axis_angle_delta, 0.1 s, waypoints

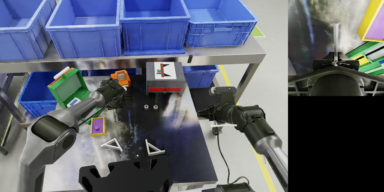R 267 -323 163, 64 -6 -76, 9 100 0, 20. L 436 48 48, 40 7 -91, -10 99 3, 8. Camera -116 -6 739, 65 -9 -76, -14 -99 0

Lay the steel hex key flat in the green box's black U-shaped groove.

right position: 0.0 -0.1 -0.1; rotation: 0.98 0.10 -0.19 0.1; gripper: 2.0
left position: 1.8 2.1 3.0; rotation: -0.20 0.04 -0.98 21.6; gripper: 0.0
